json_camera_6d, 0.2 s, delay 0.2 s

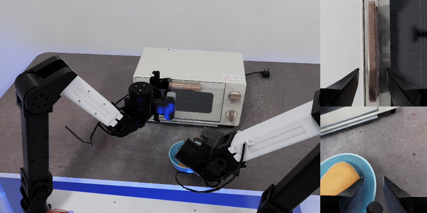R 137 153 946, 10 2 99, 92 37 -10, 26. L 24 -66 1023, 47 -50 73, -2 82 58, 40. Camera 734, 0 -81 -59
{"right": {"position": [0.137, 0.153, 0.946], "rotation": [0.375, -0.927, -0.022, 0.922, 0.375, -0.097], "gripper": 0.026}, "left": {"position": [0.024, -0.066, 1.023], "rotation": [0.884, 0.282, -0.374, -0.018, 0.818, 0.575], "gripper": 0.040}}

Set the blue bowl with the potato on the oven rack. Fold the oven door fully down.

{"right": {"position": [0.137, 0.153, 0.946], "rotation": [0.375, -0.927, -0.022, 0.922, 0.375, -0.097], "gripper": 0.000}, "left": {"position": [0.024, -0.065, 1.023], "rotation": [0.883, 0.282, -0.374, -0.016, 0.817, 0.577], "gripper": 0.000}}
